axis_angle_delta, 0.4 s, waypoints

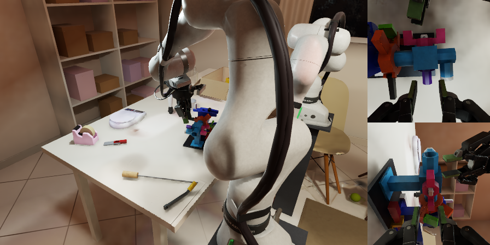R 291 91 96, 100 -3 -1, 1 1 100, 28. L 409 137 145, -26 -7 -96, -23 97 -1, 33. Camera -104 936 642, 49 -73 -48, -83 -55 -1

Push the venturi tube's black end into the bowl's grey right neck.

right position: -1.0 -0.6 0.4; rotation: -0.18 -0.47 -0.87 1.3; gripper: 2.7
left position: 1.0 0.0 0.8; rotation: 0.18 -0.97 0.14 0.9; gripper: 3.4
